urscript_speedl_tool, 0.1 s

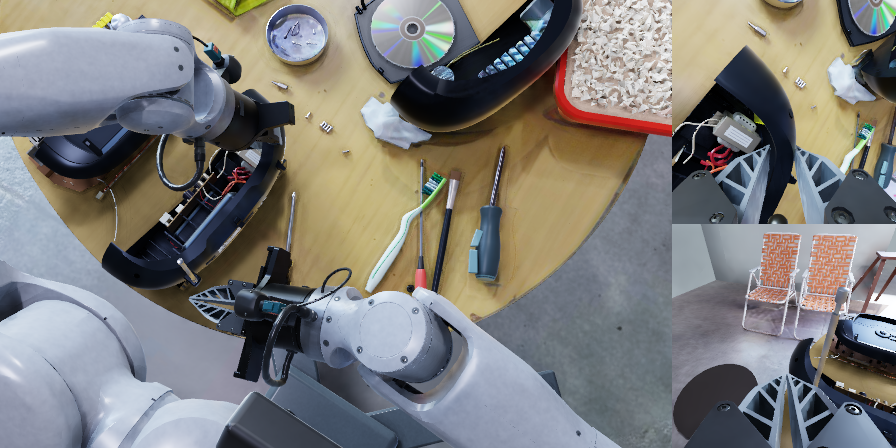R -152 892 111, -87 43 22, 25 0 97, 0. L -82 980 317, 37 93 3, 93 -38 5, 18. Camera 1080, 0 98 22, 100 0 0

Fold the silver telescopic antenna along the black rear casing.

speedl(in_tool([0.013, 0.034, 0.095, -0.14, 0.06, 0.08]), a=5) # right
rq_move(255) # right
speedl(in_tool([0.000, 0.000, 0.000, 0.00, 0.00, 0.00]), a=5) # left
rq_move(255) # left
